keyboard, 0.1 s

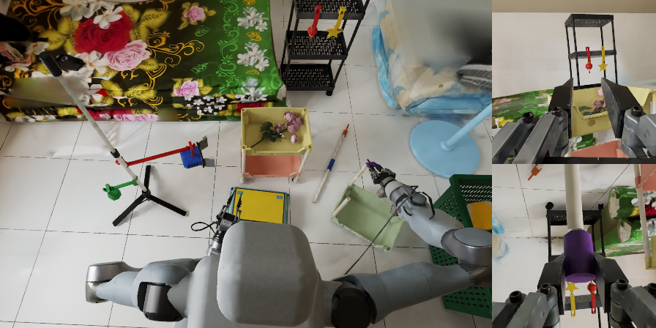R 572 1176 604, -17 47 86, -98 0 -19, 24. L -8 1079 425, 32 -33 89, 95 8 -31, 25. Camera 1535, 2 89 45, 100 -2 0

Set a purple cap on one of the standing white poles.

R> w2 x24
